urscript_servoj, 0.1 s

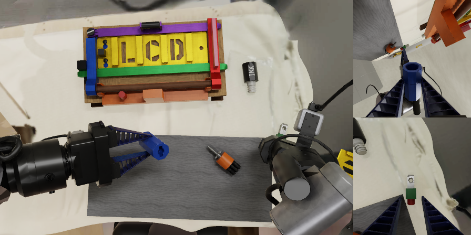R joints -13 -43 32 -124 -16 91 -24, 316 -259 31, 38 -17 -91, -32 -95 4, 41. L joints -30 66 -61 -105 156 25 50, 310 42 132, 23 -89 -40, 91 5 41, 32. Camera 304 1 749, 10 -3 -100, 0 -100 3
servoj([-0.2278, -0.7459, 0.5635, -2.1584, -0.2715, 1.5824, -0.4237]) # right
rq_move(155) # right
servoj([-0.5189, 1.1477, -1.0597, -1.8290, 2.7302, 0.4293, 0.8784]) # left
rq_move(176) # left

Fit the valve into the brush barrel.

servoj([-0.2311, -0.7420, 0.5683, -2.1305, -0.2680, 1.5582, -0.4272]) # right
rq_move(154) # right
rq_move(255) # left
